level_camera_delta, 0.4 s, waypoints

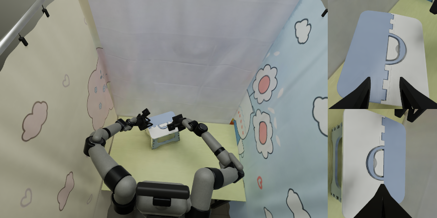R 81 1127 633, -60 73 32, -30 -58 76, 0. L -66 1150 651, 73 61 30, 46 -11 -88, 37. Camera 1408, 2 83 56, 100 -3 0

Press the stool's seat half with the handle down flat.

R499502498499500500500 L498502498497499499501
